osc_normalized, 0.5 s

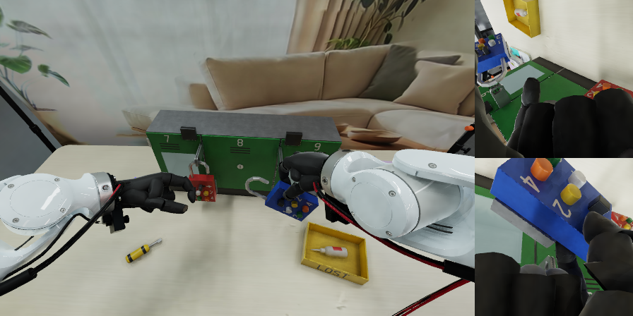R 445 -118 229, -2 57 -82, -96 21 17, 21, tips -4 -138 189, -4 -166 189, -20 -127 109, -5 -129 101, 11 -124 92. L 404 101 231, -28 -93 -25, 78 -7 -62, 45, tips -33 107 192, -32 161 188, -34 122 110, -15 126 105, -3 128 97. Camera 161 -12 613, 71 1 -70, 0 -100 -1

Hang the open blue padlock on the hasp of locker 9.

[0.076, -0.165, 0.055, -0.476, -0.095, 0.152, 1.00, 0.000, 0.000, 0.000, 0.000, 0.000, 0.000, 0.000, 0.000, 0.000, 0.000, 0.000, 0.000, 0.000, 0.000, 0.000, -0.044, 0.070, 0.014, 0.000, 0.000, 0.000, -0.01, 0.000, 0.000, 0.000, 0.000, 0.000, 0.000, 0.000, 0.000, 0.000, 0.000, 0.000, 0.000, 0.000, 0.000, 0.000]
